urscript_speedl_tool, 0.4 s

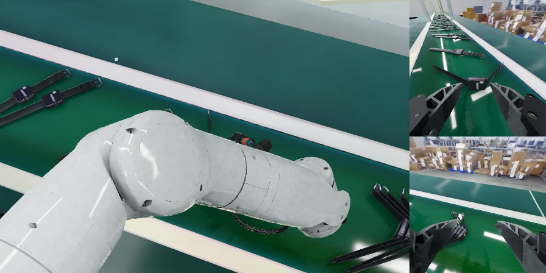R 422 631 235, 8 56 82, 100 1 -10, 79. L 9 755 434, -59 54 60, 72 0 70, 52. Camera 784, 0 85 53, 100 0 0

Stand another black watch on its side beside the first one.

speedl(in_tool([0.000, 0.000, 0.000, 0.00, 0.00, 0.00]), a=5) # right
rq_move(0) # right
speedl(in_tool([0.047, -0.001, -0.044, -0.01, -0.36, 0.00]), a=5) # left
rq_move(82) # left
